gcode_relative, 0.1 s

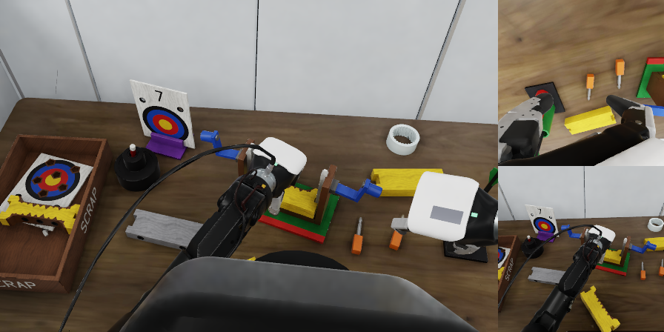R 357 -247 176, 22 -8 -97, 36 93 0, 62, tips -5 98 187, -5 179 181, -14 122 115, -33 124 111, -52 128 109. L 517 -32 49, 4 -11 -99, 87 -48 9, 60, tips 10 101 184, 8 180 179, 17 123 114, 36 124 110, 55 128 108. Camera -3 21 815, 61 2 -79, 4 -100 0

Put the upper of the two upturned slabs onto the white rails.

T1 G91 G1 X0.0 Y0.0 Z0.0 A0.0 B0.0 C0.0 S67.7
T2 G91 G1 X-0.4 Y-1.4 Z21.9 A-0.1 B-0.1 C-0.1 S67.1
